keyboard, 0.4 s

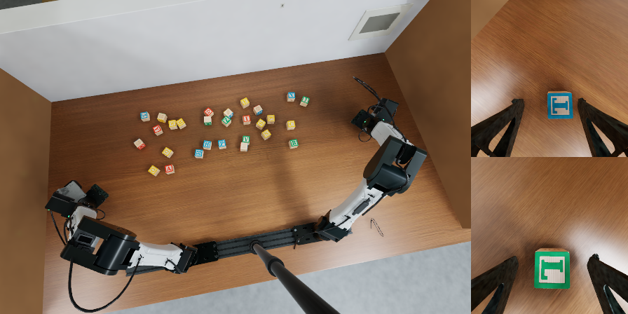R 574 929 424, 36 83 43, 77 0 -64, 80. L -576 931 107, -40 83 39, 69 -1 73, 80. Camera 952, 0 96 28, 100 0 0

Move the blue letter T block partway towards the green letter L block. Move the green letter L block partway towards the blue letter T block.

R> r1 x1 L> x1
